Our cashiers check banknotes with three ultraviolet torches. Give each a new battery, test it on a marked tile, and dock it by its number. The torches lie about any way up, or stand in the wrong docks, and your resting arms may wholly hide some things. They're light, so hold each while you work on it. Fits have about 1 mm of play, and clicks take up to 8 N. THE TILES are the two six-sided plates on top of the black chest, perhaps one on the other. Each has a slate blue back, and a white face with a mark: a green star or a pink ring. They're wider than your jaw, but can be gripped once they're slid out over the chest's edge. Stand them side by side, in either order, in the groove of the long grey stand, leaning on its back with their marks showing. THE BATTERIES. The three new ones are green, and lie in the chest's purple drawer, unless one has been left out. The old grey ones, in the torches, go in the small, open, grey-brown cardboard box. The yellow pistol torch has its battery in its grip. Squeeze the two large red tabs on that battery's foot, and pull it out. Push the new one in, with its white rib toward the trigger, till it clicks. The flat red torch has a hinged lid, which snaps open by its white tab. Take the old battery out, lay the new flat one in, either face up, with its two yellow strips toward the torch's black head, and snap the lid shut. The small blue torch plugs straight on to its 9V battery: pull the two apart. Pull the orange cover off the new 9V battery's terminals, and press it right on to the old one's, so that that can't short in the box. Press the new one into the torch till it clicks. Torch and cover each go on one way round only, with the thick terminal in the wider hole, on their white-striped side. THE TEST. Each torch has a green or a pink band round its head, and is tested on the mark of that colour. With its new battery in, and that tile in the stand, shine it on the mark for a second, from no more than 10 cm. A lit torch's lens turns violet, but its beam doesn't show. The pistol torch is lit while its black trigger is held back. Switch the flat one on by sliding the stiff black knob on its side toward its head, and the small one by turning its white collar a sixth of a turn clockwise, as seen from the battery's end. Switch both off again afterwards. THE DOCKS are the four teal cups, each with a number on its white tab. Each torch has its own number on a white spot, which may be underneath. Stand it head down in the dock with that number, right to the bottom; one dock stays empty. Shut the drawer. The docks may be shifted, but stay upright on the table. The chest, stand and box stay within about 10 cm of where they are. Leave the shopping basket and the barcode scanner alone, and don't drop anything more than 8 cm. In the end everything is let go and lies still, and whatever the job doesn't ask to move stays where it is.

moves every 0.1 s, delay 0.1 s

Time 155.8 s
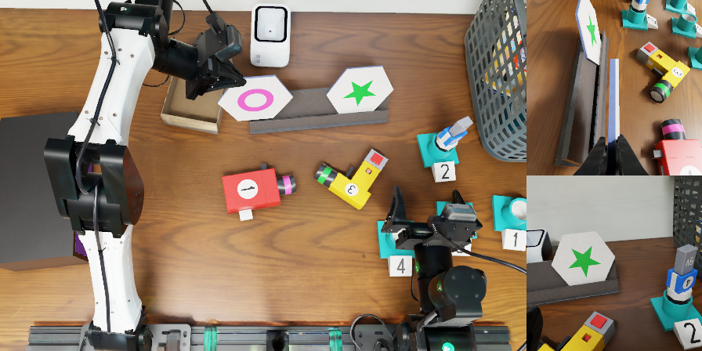C570 R572680307504508600600504496098 L493675355584555501511484402006

hold
L511504507
L522508514
L528512519
L532517518498501500494
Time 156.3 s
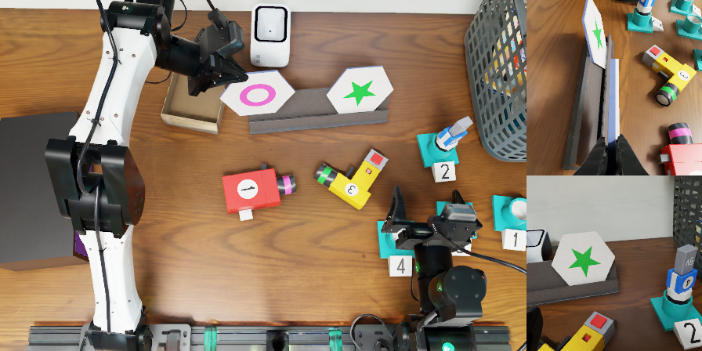C570 R572680307504508600600504496098 L494674357584555503512487402006

L528524516496501501494
L517523512495500501494
L512522512497499501494
L510520513
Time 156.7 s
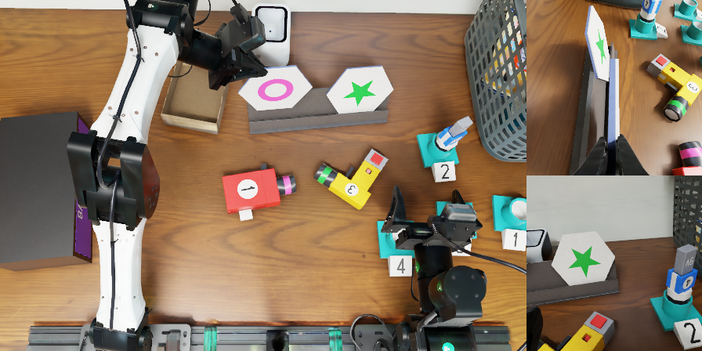C570 R572680307504508600600504496098 L503676361584554502511487401006

L511521512
L511522510496501501494
L509523510497501501494
L506522508497501501494
